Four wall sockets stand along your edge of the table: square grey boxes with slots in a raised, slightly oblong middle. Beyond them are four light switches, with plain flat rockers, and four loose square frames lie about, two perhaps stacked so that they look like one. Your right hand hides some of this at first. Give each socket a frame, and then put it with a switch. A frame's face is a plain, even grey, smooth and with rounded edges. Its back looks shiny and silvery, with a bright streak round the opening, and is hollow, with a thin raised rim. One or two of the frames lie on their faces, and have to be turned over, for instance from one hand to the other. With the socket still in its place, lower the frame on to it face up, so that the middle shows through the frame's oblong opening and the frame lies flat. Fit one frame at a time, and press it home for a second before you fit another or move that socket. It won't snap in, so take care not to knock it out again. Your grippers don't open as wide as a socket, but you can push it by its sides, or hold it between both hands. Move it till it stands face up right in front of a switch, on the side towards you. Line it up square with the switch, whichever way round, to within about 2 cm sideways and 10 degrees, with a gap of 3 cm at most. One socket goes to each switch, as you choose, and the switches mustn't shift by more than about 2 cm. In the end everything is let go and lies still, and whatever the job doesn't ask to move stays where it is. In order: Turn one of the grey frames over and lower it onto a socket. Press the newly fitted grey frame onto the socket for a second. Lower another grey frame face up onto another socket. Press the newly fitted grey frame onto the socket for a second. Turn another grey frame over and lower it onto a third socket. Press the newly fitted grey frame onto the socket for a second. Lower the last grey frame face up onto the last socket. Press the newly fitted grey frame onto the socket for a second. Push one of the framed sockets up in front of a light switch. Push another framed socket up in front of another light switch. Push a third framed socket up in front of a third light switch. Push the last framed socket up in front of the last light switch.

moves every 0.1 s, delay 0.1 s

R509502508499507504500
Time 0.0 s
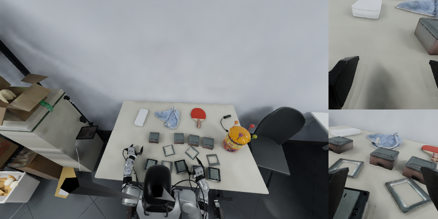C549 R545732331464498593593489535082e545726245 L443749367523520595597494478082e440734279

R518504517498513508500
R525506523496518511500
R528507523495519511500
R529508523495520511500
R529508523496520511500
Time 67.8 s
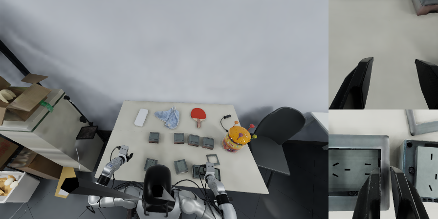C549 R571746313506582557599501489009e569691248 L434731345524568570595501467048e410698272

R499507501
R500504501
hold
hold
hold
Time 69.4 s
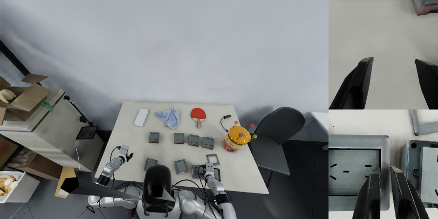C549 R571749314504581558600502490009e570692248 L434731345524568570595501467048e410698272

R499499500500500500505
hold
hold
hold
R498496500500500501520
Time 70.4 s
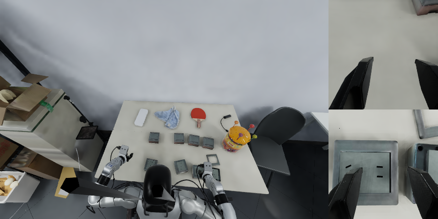C549 R567746314505581558600501491054e570691248 L434731345524568570595501467048e410698272

R482502499499500501510
R489502499
R494505499
R496507499
R496509500
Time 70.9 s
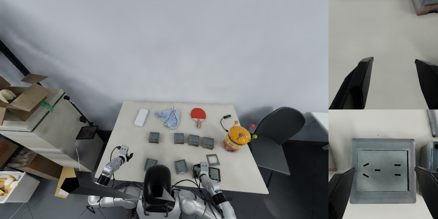C549 R562746315504581558600502491067e570692249 L434731345524568570595501467048e410698272

R499510500
R500511499
R501509499
R501507497
R501507495
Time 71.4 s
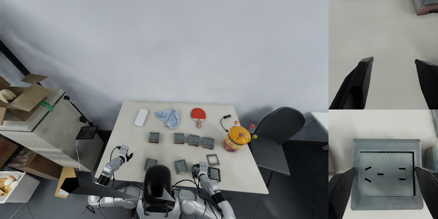C549 R561748316505580560600501490067e570694250 L434731345524568570595501467048e410698272

R500506495
R500506495
R500506495
R500506495
R500506495
R500506494
R500506494
R500506494
R500506495
R500505495
R501506495
R501506495
R500505496
R500505495
R500506495
R500506495
R500498495
R500491494
R506487508498502500500
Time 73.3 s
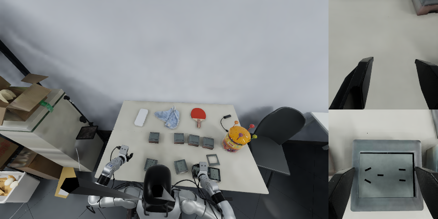C549 R561748315504581559600501491067e570694251 L434731345524568570595501467048e410698272

R512486526500503500500
R519493536499507501488
R522502533497510502488
R524506532497512503493
R519508519496510502500e501505522
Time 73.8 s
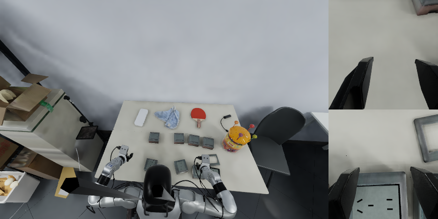C549 R567743328508581559599501485057e573690261 L434731345524568570595501467048e410698272

R522510516495514503491e499517521
R524511518493518504491
R521509513493515501495
R520512504492516502494
R522509503493518501494
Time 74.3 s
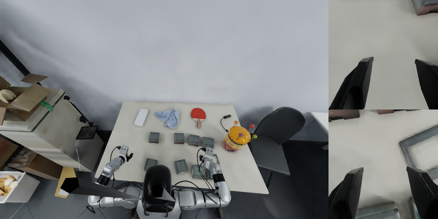C549 R575745338515583554594506465047e572697273 L434731345524568570595501467048e410698272

R522502508495522503491
R524499505495523502494
R521500500495523503494
R522497498496524502500
R518497496497523502500
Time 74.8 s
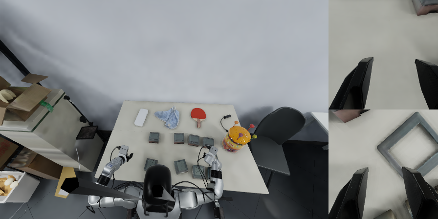C549 R583748340525588540578506437036e568707280 L434731345524568570595501467048e410698272

R518496495497523502500
R516496494498523502500
R515496493498524503500
R514496492498524503500
R513495492498523503500
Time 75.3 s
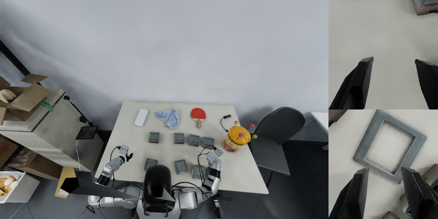C549 R589749336533591524551505414035e565711285 L434731345524568570595501467048e410698272

R511496492498521502500e491505512
R509496493498518502500e490506513
R509496494498515500500
R510494496498509498500
R506495498499508499500
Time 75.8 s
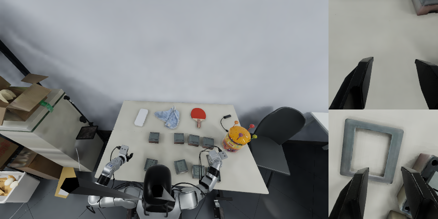C549 R593749332533594511524503403035e562713288 L434731345524568570595501467048e410698272

R506495498499509499500
R506495498499510500500
R505497498499510500500
R503496500499506500500
R501494503
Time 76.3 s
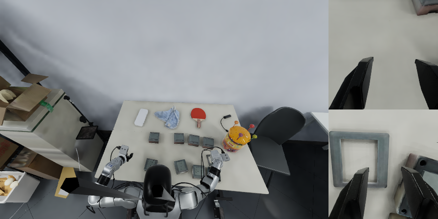C549 R596749329533594504509501400035e563711288 L434731345524568570595501467048e410698272

R500494504
R500494504
R501494504
R501494504
R501495504
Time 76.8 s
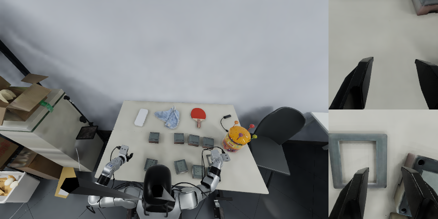C549 R596749329533594503508500400035e564710288 L434731345524568570595501467048e410698272

R500497503
hold
hold
hold
R501509500500501500500
R501516501
